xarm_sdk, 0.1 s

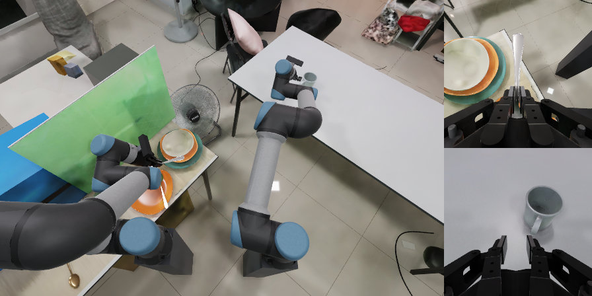R 958 -414 138, 52 -42 -74, -58 -81 6, 28. L 322 266 243, 20 -46 -87, -92 -40 0, 7. Camera -143 -17 1229, 49 1 -87, 3 -100 1
right.set_servo_cartesian([958.0, -414.2, 137.9, 175.2, -41.7, -32.2])
right.set_gripper_position(276)
left.set_servo_cartesian([322.4, 266.4, 242.8, -180.0, -29.7, -66.7])
left.set_gripper_position(70)

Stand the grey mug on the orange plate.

right.set_servo_cartesian([955.9, -475.8, 118.3, 179.8, -45.0, -45.1])
right.set_gripper_position(275)
left.set_servo_cartesian([322.4, 266.4, 242.8, -180.0, -29.7, -66.8])
left.set_gripper_position(0)
